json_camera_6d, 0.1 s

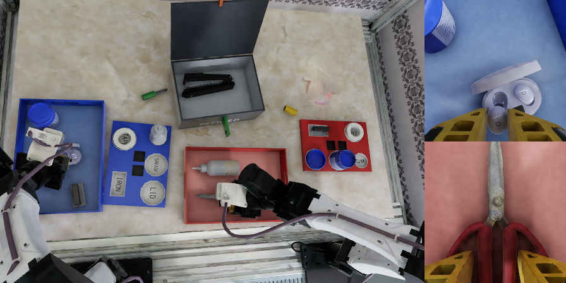R 57 156 853, -54 16 83, 6 -97 22, 34. L -382 41 760, 1 -30 95, 96 28 8, 14. Camera 860, 19 -21 -96
{"right": {"position": [0.057, 0.156, 0.853], "rotation": [-0.838, -0.174, -0.517, 0.063, -0.972, 0.225], "gripper": 0.034}, "left": {"position": [-0.382, 0.041, 0.760], "rotation": [0.291, -0.913, -0.287, 0.957, 0.280, 0.082], "gripper": 0.014}}

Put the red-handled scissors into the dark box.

{"right": {"position": [0.057, 0.156, 0.853], "rotation": [-0.837, -0.176, -0.518, 0.065, -0.972, 0.225], "gripper": 0.030}, "left": {"position": [-0.381, 0.042, 0.760], "rotation": [0.290, -0.913, -0.286, 0.957, 0.279, 0.080], "gripper": 0.000}}
